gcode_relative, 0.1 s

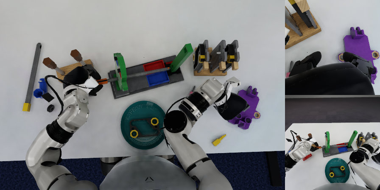R 269 -311 56, 43 -34 -83, -55 -84 6, 49, tips -14 52 126, -16 111 124, -48 41 56. L 327 159 83, 8 -50 -86, 98 22 -3, 17, tips 7 64 122, 9 90 129, 47 35 55. Camera 155 15 692, 20 -1 -98, -3 -100 1

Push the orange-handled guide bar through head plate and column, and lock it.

T1 G91 G1 X0.0 Y0.0 Z0.0 A0.0 B0.0 C0.0 S46.1
T2 G91 G1 X-0.4 Y-0.7 Z0.2 A0.0 B0.1 C0.2 S0.0
